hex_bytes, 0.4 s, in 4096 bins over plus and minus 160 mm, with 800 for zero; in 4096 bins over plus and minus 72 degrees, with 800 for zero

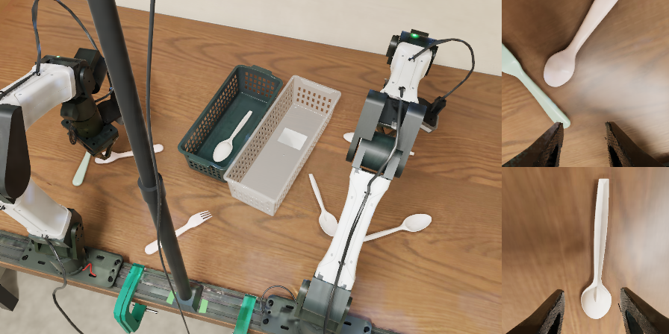R 313 916 696, 2 100 0, -30 1 -95, 43. L -324 885 611, -2 100 3, 76 3 -65, 35. Camera 977, 0 84 54, 100 0 0

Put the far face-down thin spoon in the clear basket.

7EF80C87A7F68018018A97FBA587D68027FE8599C5
